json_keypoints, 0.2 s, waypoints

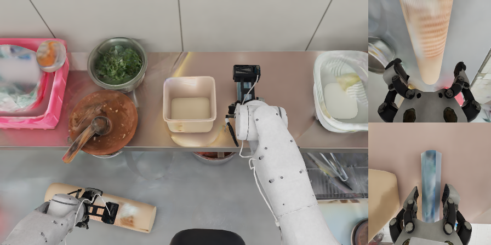R 549 -128 462, 57 0 -82, 0 -100 0, 63. L 294 395 127, 19 -5 -98, -96 21 -20, 119. Camera 144 0 1324, 38 5 -92, 3 -100 -5
{"right": {"points": [481.3, -128.3, 560.7, 549.5, -86.7, 462.1, 549.4, -169.3, 461.9]}, "left": {"points": [271.4, 401.0, 245.1, 227.8, 410.3, 113.8, 360.9, 380.5, 141.2]}}

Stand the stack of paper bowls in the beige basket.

{"right": {"points": [462.2, -131.9, 618.2, 529.8, -86.2, 519.0, 530.3, -178.0, 519.5]}, "left": {"points": [271.7, 400.6, 246.1, 227.5, 409.9, 114.7, 361.7, 380.0, 142.2]}}
